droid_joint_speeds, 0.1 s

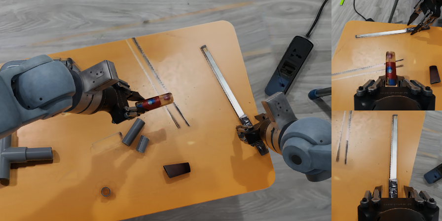R joints 8 39 -93 101 94 -10 30, 408 -190 16, 38 18 -91, 45 -89 1, 48. L joints -10 -44 75 -95 -53 27 16, 433 46 104, 14 -51 -85, -96 -26 0, 24. Camera 130 11 1084, 28 -1 -96, -4 -100 0

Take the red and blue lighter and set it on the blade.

[0.15, -0.13, -0.01, 0.15, -0.07, -0.13, -0.14, 0.53, -0.19, -0.05, 0.25, 0.00, -0.14, -0.09, -0.08, 1.00]
